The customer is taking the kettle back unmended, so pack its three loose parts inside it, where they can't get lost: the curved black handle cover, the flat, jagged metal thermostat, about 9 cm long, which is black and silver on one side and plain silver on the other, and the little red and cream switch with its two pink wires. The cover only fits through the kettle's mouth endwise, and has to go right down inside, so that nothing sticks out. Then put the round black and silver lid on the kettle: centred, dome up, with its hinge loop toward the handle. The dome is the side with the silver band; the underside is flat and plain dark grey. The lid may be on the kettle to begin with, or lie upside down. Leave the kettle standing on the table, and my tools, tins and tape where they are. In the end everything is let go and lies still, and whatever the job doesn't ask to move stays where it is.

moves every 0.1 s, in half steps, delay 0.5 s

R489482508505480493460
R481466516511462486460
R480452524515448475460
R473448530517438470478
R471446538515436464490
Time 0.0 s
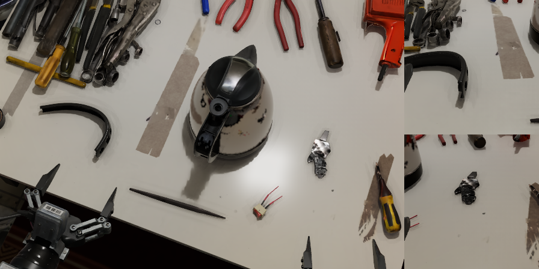C568 R558753310503530595600502496102e559724147 L458749333536524590593503462101e398727181

R470450543514438458500
R462450546516438456500
R458454547514440455500
R459456549513442451500
R459454551514444446500
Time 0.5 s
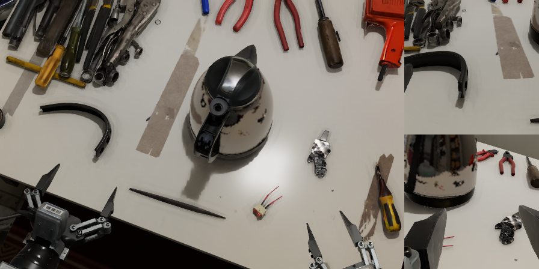C568 R548742315462523589588480543052e582719158 L458749333536524590593503462101e398727181

R457456551512448445500
R455456552511450443500
R451458552513454440500
R451458554512456438500
R449460551512458437500
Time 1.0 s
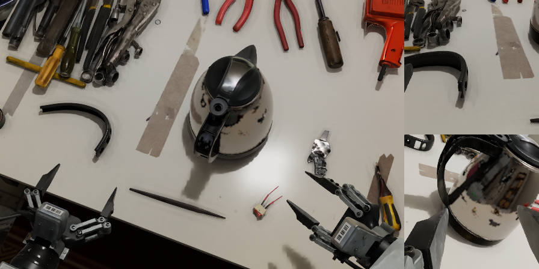C568 R536732324431539561536446576052e605713191 L458749333536524590593503462101e398727181

R451462552512462435500
R450468548511466433500e467394657
R452472546511470431500e465366643
R462482544512476424500
R460486545514478424500
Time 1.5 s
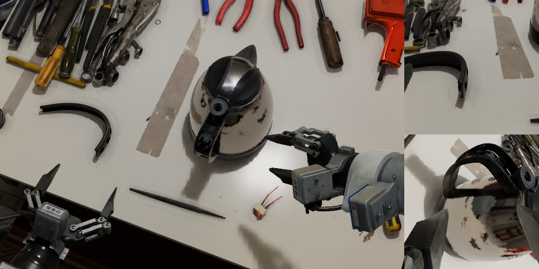C568 R525725336442572538470438572052e606704233 L458749333536524590593503462101e398727181

R469494541514484424500
R479498537514490426500e387306579
R489498529513494440500e394352551
R499496525512496455500
R503498516506500478500
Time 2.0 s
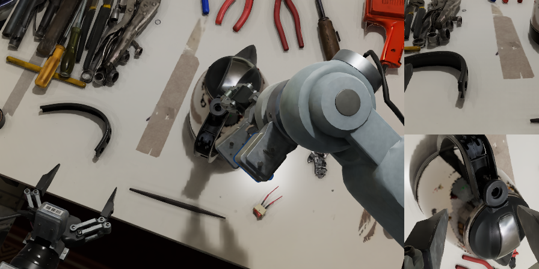C568 R513719347487592537422467553052e593676268 L458749333536524590593503462101e398727181

R501500506501500494500e484478503
R505498505e498486498
R503498504
hold
hold
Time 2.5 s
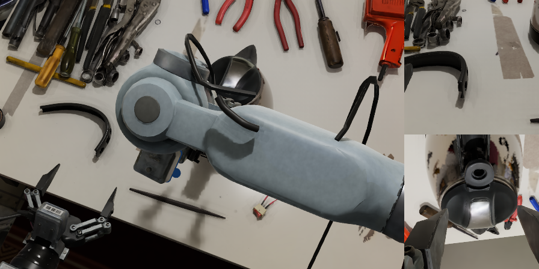C568 R509719353524586545411500546052e574645282 L458749333536524590593503462101e398727181

hold
R503524507500504500500
R505550513500506500500
R508564511e485498505
R508562509500504500500e482486503
R512540508
R507528503
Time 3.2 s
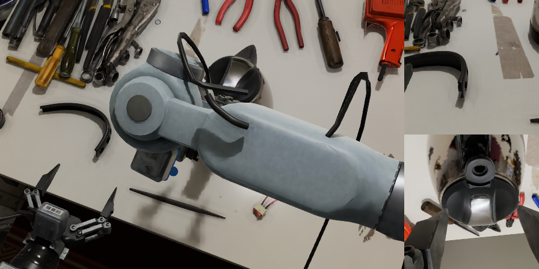C568 R510720354525586545412500548052e572643283 L458749333536524590593503462101e398727181

R500514500
R500506500e494486499
Re494484499
R505498503
hold
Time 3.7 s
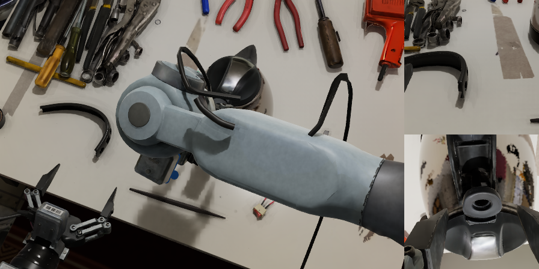C568 R511732356526586545413500550052e569643284 L458749333536524590593503462101e398727181

hold
hold
hold
R500500500500500500460
R500500500500500500460
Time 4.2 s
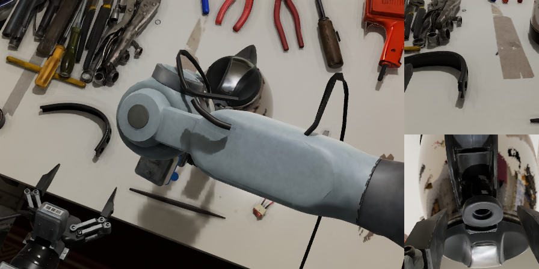C568 R511733356526586545413500550052e568642284 L458749333536524590593503462101e398727181

R500500500500500500460
R500500500500500500473
R500500500500500500473
R500500500500500500473
hold
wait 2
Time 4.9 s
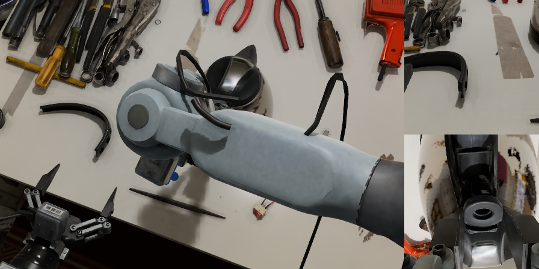C568 R511733356526586544413500550028e569641284 L458749333536524590593503462101e397726181

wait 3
R500464500 L474488505
R498428500500498500490 L447476512
R489384506502488502490 L443494513
R483366507502480502490e501410465 L457516510
R452400513502464502490e492422471 L478522502e482492503
R429442520504448497490 L490510500e485492505
R427534512500454498490
R435594511500464500490
R447636502496470499490
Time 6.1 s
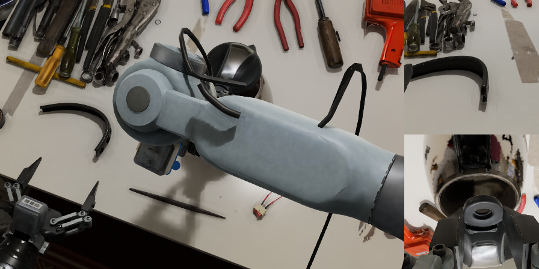C568 R509715356522587545410500544028e569635282 L450748335536524590593503462101e394725182

R455640499496474499490
R459640500498476498490e492604532
R464642501498476498490e495616527
R460642495494476503490
R465634497496476501490
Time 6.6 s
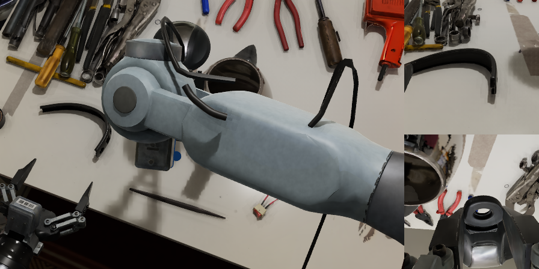C568 R492723361504585552400500508028e566635282 L448749335536524590593503462101e392724182

R479604498498482498490
R487578496498488498490e500578502
R494538501e508558498
R497518494
hold
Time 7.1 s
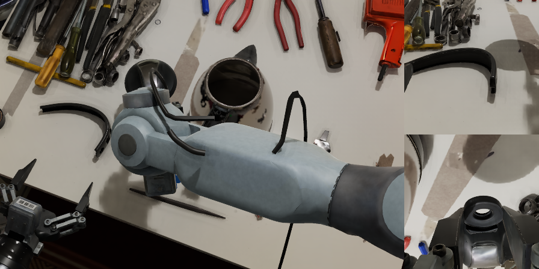C568 R482756363492585552401500485028e563655288 L448749335536524590593503462101e392724182

hold
hold
R500514502
R500532500
R500536498
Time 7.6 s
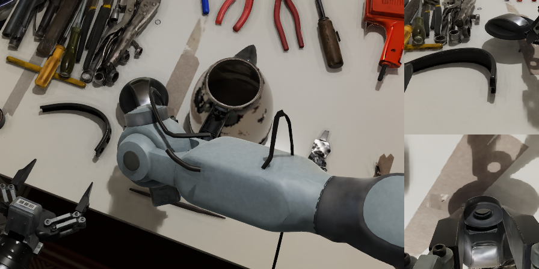C568 R480766362490586550402501479028e562666289 L448749335536524590593503462101e392724182

R497530496e505546495
R498522498e509548492
R497522494
R500512498
hold
hold
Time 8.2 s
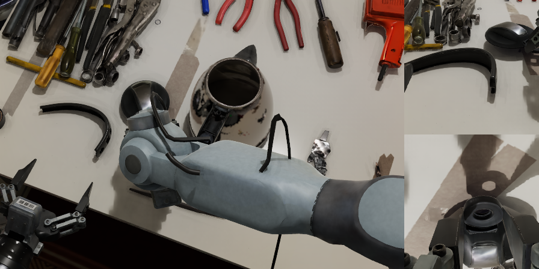C568 R480771363491586551402502479028e562670288 L448749335536524590593503462101e392724182

hold
R500502500500500500519 L514502522489504504460
R500502500500500500519 L526504542475508507460
R500502498500500500517 L536520558479508508460
R498502498500500500506e507522495 L539552562481508508462
R498468492e519512492 L529566545483506505474
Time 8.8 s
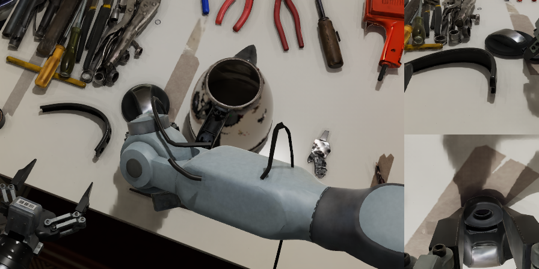C568 R480774362490586550402501479028e563675288 L448749335536524590593503462101e392725185

R499434484 L519546535488504502486e486514564
R491422445 L511526516494502501500e479498537
R488430405 L502508508
R483442373e545504481
R487440372e541504482
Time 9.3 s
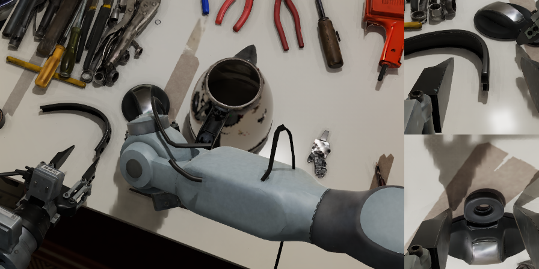C568 R481773362491586550402501480046e564676287 L455760346539544581590501457037e390732201

R499440372 Le482490510
R514436375 Le476486513
R549444395
R576454410e585444453
R604486447e601446433
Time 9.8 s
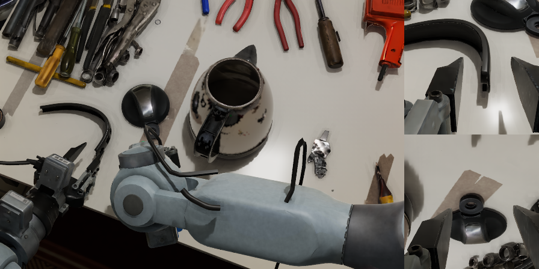C568 R480757339492586550402501482046e574672283 L457763348539547579590500456034e387733208

R612512478 Le474484513
R597528493 Le471482516
R567524497
R531512500
R510504500
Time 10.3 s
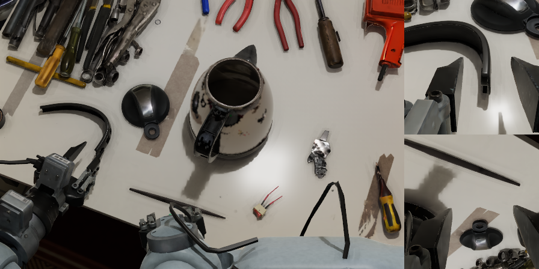C568 R495747315490586550402500480046e589667275 L457763348539547579590500456034e385731209

hold
hold
R498496500
hold
hold
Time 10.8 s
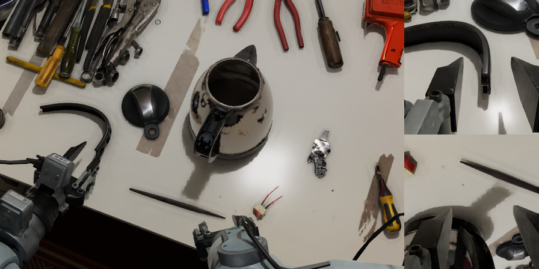C568 R510752315490586550402501480046e603664263 L457763348539547579590500456034e382730210

hold
hold
hold
L509514513
L516530528
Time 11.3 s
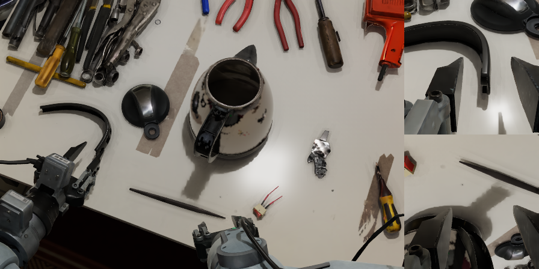C568 R510752315490586551402501480046e603664263 L457763348539547579590500456034e382730212

L519538535
L519538535e510514541
L515532524e501506535
L507526515
L503514507
L503504504
L502500500
hold
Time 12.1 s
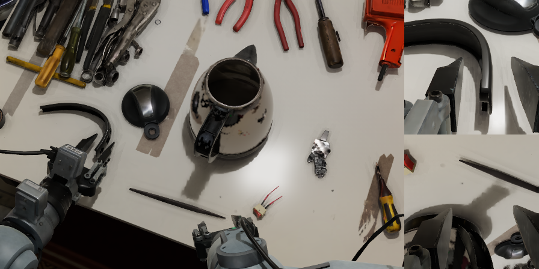C568 R510752315490586551402501480046e603664263 L461771355539546580590500456034e384733218

hold
L500500500500500500465
L500500500500500500465
L500500500500500500477
L502502500498500500492
L500502500498500500492
